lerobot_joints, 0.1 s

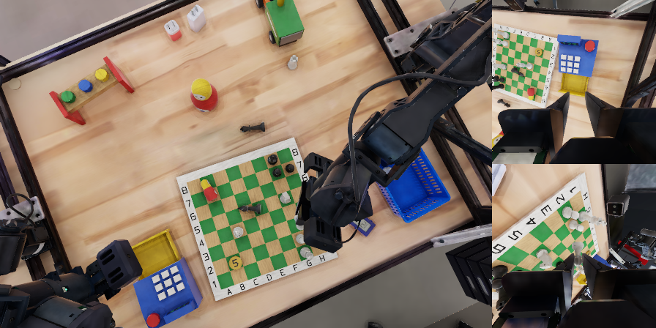R joints 25 100 60 -12 -3 -115, -189 -64 90, -30 55 -78, -67 45 58, 12. L joints -37 70 60 -66 0 44, -142 272 163, -15 -20 -97, -17 97 -18, 24. Camera -115 16 704, 10 -5 -99, -42 -91 0
{"right_j1.pos": 24.6, "right_j2.pos": 99.5, "right_j3.pos": 59.8, "right_j4.pos": -11.9, "right_j5.pos": -3.5, "right_j6.pos": -114.9, "right_grip.pos": 14, "left_j1.pos": -36.8, "left_j2.pos": 69.6, "left_j3.pos": 60.1, "left_j4.pos": -66.3, "left_j5.pos": 0.0, "left_j6.pos": 43.7, "left_grip.pos": 30}

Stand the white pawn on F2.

{"right_j1.pos": 27.2, "right_j2.pos": 102.3, "right_j3.pos": 63.3, "right_j4.pos": -12.5, "right_j5.pos": 0.9, "right_j6.pos": -122.7, "right_grip.pos": 0, "left_j1.pos": -36.8, "left_j2.pos": 69.6, "left_j3.pos": 60.1, "left_j4.pos": -66.3, "left_j5.pos": 0.0, "left_j6.pos": 43.7, "left_grip.pos": 30}
